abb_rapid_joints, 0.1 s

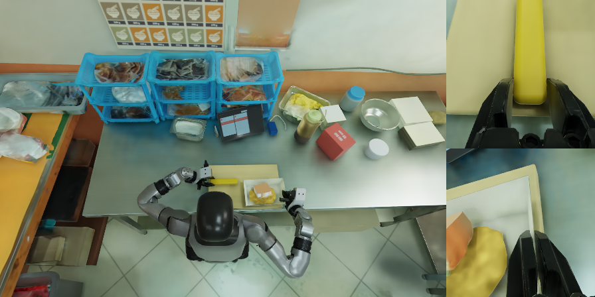R joints 47 -48 -60 -30 83 49 22, 177 -299 82, 82 22 -53, 6 -95 -31, 2. L joints -50 64 -40 -27 -50 42 -42, 232 24 45, 3 -76 -65, -100 -5 1, 27. Camera -166 -6 1124, 47 -1 -88, 2 -100 2
T_ROB_R: MoveAbsJ [46.9,-48.1,-59.8,-29.6,83.2,48.8,21.8], vmax, fine, tool0;
T_ROB_R: g_MoveTo 2.2;
T_ROB_L: MoveAbsJ [-50.3,63.9,-39.8,-26.5,-49.9,41.9,-41.8], vmax, fine, tool0;
T_ROB_L: g_MoveTo 27.4;

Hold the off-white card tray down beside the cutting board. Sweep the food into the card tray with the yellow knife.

T_ROB_R: MoveAbsJ [41.1,-49.5,-56.0,-27.9,83.7,49.9,17.1], vmax, fine, tool0;
T_ROB_R: g_MoveTo 0.0;
T_ROB_L: MoveAbsJ [-50.5,64.1,-39.8,-26.3,-49.3,41.9,-41.5], vmax, fine, tool0;
T_ROB_L: g_MoveTo 0.0;
